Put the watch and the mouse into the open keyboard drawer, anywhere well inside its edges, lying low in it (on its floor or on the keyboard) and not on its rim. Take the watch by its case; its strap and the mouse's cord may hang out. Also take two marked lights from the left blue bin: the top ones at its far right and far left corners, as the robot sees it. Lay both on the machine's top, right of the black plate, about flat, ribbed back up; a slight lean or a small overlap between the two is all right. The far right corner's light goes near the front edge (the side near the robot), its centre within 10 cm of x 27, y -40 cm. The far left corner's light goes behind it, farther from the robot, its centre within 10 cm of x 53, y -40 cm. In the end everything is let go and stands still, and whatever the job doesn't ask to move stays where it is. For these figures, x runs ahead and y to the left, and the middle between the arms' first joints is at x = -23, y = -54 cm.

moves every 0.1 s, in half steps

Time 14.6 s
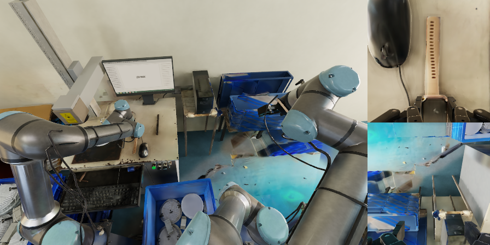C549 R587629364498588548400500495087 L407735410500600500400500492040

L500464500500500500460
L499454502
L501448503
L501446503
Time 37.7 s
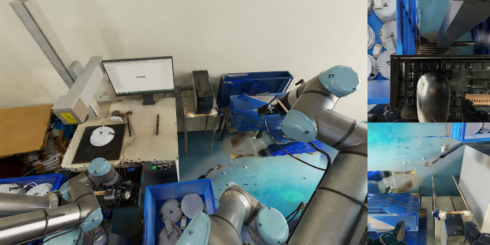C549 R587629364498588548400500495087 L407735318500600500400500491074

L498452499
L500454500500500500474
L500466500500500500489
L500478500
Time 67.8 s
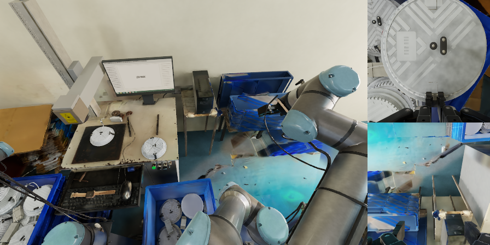C549 R587629364498588548400500495087 L239729325501600500439500580013

L499460502
L499472502
L499482502
L499488502
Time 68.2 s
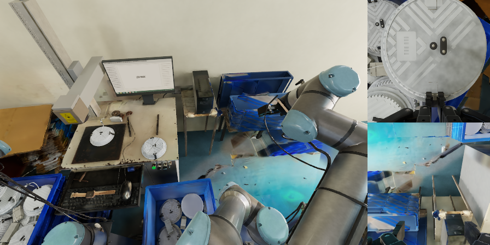C549 R587629364498588548400500495087 L239725325501600500439500580013

L499492502
L501496503
hold
hold
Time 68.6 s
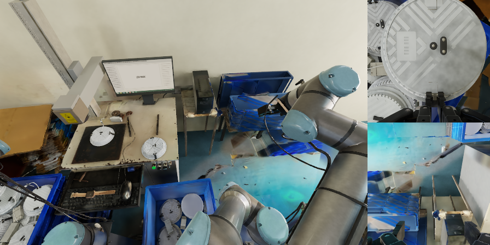C549 R587629364498588548400500495087 L239724325500600500439500580013

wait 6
L508500507498502499490
L533490527498508499490
L573478561498518499490
L625462597500528500490
L681446628500542500490
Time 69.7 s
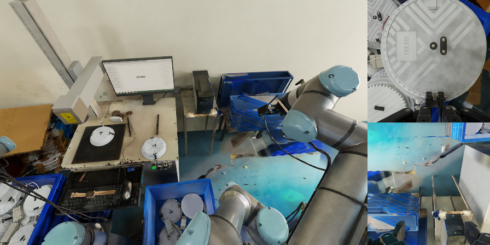C549 R587629364498588548400500495087 L246723331501600500445500583013

L735436645500552500490
L697446614500544500490
L736444611500552500490
L771446598500560500490
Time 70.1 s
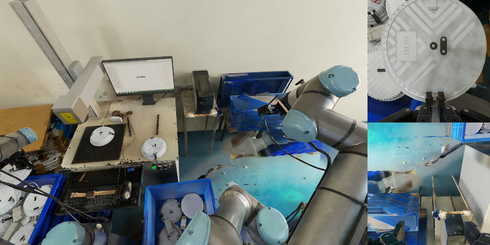C549 R587629364498588548400500495087 L272716347501600500462501593013

L722456573500548500490
L761458561502558501490
L694470537502544501490
L737470522502554501490
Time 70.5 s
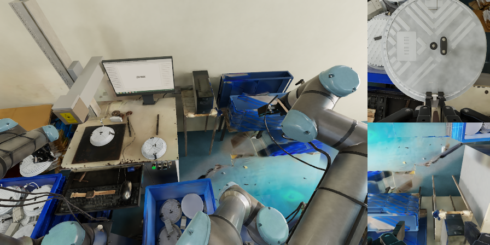C549 R587629364498588548400500495087 L301711355501600500484500599013

L769474501500564500490
L723480494500554500490
L746488470500562500490
L750498442500568500490
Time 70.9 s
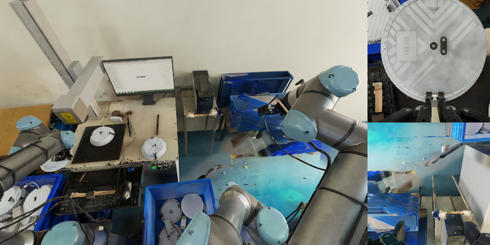C549 R587629364498588548400500495087 L331708355500600500508500600013

L697502447500554500490
L700510424500560500490
L692520405500564500490
L688530389500568500490
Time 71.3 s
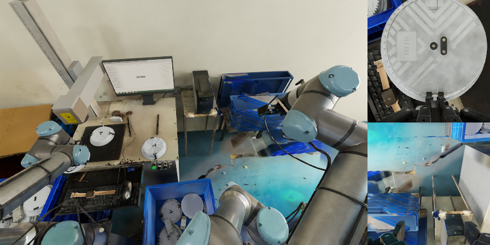C549 R587629364498588548400500495087 L356709347500600500533500594013

L673540379500570500490
L647544380500566500490
L616546391500558500490
L585542410500548500490
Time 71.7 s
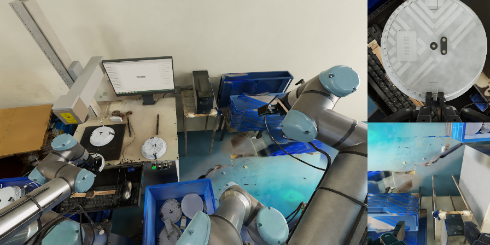C549 R587629364498588548400500495087 L375714333500600500557500582013

L558532434500536500490
L533522457500522500490
L518512476500514500490
L510506487500508500490
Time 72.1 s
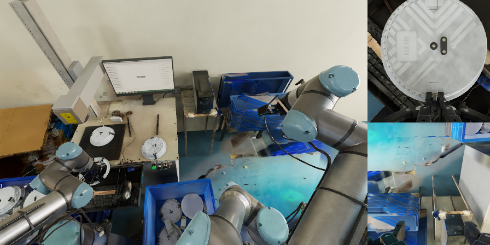C549 R587629364498588548400500495087 L381717327500600500566500575013

L504502493
hold
hold
hold
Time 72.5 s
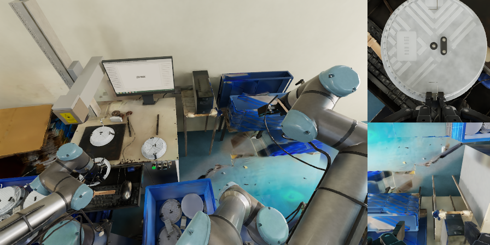C549 R587629364498588548400500495087 L381718326500600500567500574013

hold
hold
L502496508
L512484527
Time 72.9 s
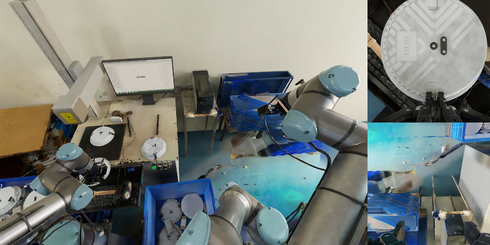C549 R587629364498588548400500495087 L381718326500600500568500574013

L527468558
L546448599
L566434640
L587426681
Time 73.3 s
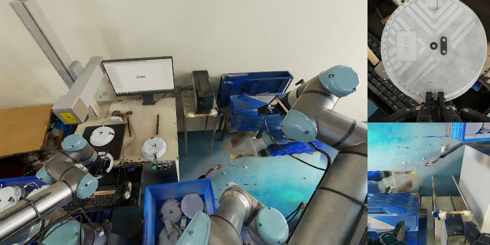C549 R587629364498588548400500495087 L386712336500600500568500573013

L603426718
L584444677
L595454699
L604470720
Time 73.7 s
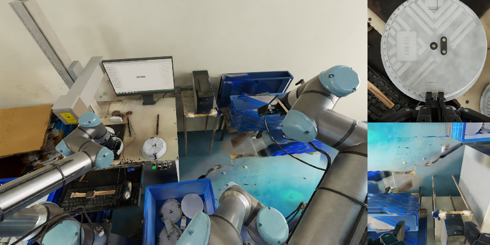C549 R587629364498588548400500495087 L397704360500600500568500573013

L620484752500498500490
L598494706
L602514719
L606534726
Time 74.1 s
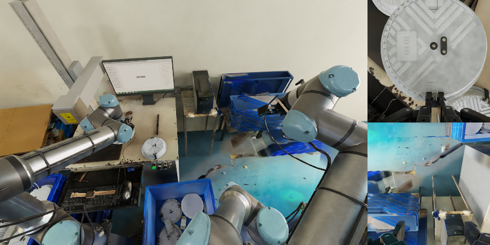C549 R587629364498588548400500495087 L410703386500600500568500574013

L582534681
L587550693
L587568693
L589584698
